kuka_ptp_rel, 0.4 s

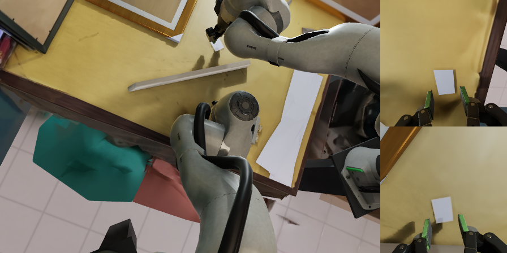R joints 51 44 -23 -91 21 131 13, 595 -119 48, 0 -1 -100, 13 -99 1, 48. L joints -87 25 31 -127 -24 146 82, 315 29 47, 0 0 -100, -87 49 0, 48. Camera 264 288 1014, 7 -21 -98, -34 -93 17

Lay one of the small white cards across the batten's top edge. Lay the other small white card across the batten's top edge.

R: PTP_REL {A1 -0.96, A2 2.17, A3 1.21, A4 0.52, A5 0.33, A6 1.54, A7 -1.58}
R: GRIP(48.2)
L: PTP_REL {A1 1.77, A2 2.73, A3 -2.22, A4 0.53, A5 -2.42, A6 2.06, A7 1.74}
L: GRIP(47.7)
